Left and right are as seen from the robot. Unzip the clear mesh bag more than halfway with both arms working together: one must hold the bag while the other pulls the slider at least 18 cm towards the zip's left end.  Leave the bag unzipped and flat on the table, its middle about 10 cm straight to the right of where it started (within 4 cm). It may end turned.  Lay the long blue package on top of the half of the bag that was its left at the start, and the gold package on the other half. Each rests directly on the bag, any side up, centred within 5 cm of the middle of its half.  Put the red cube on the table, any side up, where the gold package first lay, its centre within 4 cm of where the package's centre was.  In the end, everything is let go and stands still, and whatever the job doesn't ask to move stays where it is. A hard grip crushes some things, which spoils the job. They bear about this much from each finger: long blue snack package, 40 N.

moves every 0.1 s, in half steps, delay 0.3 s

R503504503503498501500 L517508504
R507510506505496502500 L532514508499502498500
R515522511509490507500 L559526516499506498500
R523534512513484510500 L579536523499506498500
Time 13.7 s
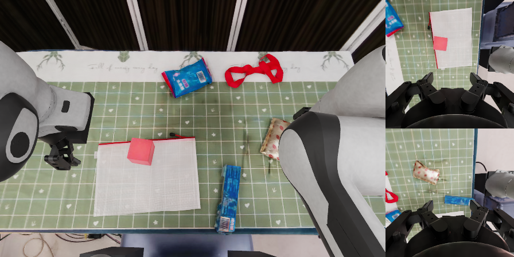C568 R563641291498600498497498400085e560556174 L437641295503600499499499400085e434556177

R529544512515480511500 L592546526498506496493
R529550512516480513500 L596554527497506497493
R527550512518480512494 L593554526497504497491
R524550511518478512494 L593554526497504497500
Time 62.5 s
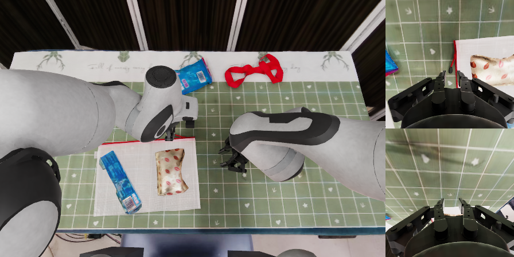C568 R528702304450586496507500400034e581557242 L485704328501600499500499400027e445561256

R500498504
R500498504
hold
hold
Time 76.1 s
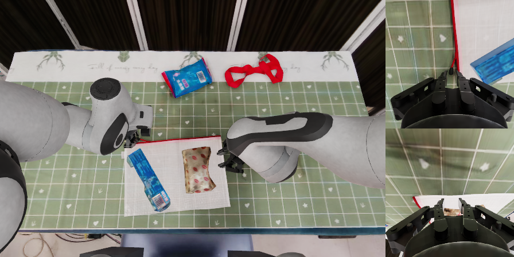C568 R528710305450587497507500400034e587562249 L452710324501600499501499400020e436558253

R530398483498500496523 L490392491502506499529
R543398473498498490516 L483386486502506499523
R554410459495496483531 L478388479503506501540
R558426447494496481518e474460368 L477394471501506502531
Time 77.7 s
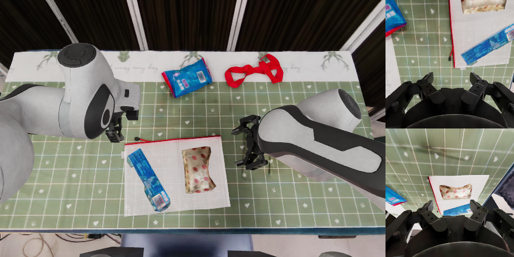C568 R534678303448586498507502400085e586552214 L449679322501600498501498400085e439549227

R509504505
R507504506
R504504505
R502504506 L502502504
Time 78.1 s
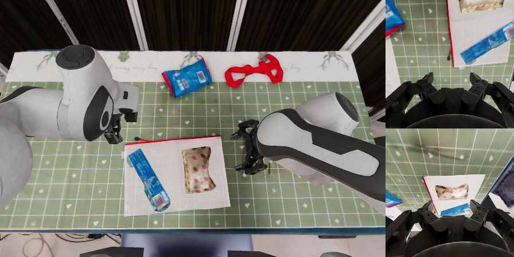C568 R534679301448586497507500400085e586552214 L448678321501600499500499400085e439549225

R502502506 L502502504
R501500506
R500498504
R497498503
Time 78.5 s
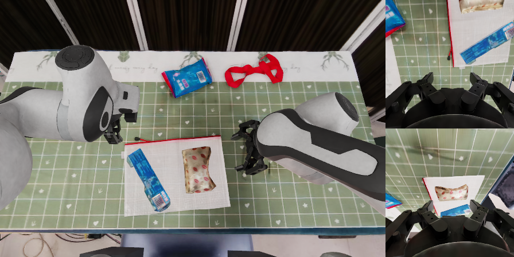C568 R534680301450586496507500400085e585552215 L448678321501600499500499400085e439549225

hold
hold
hold
hold
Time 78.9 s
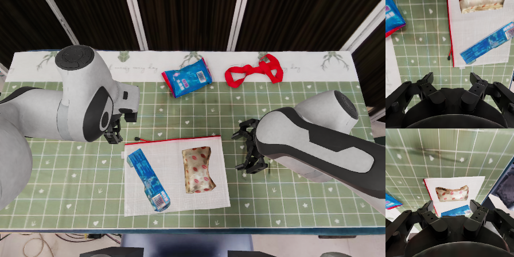C568 R535679302450587496507500400085e585551215 L448678321501600499500499400085e439549225

hold
hold
hold
hold
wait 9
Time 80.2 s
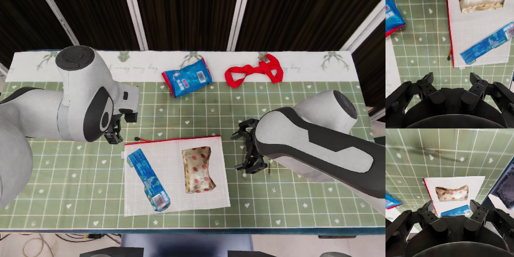C568 R534680302450586496507500400085e585551215 L448679321501600499500499400085e439549225

hold
hold
hold
hold
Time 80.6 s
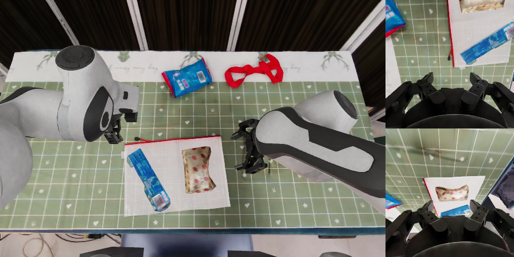C568 R534680302450586496507500400085e585552215 L448679322501600499500499400085e439549225

done
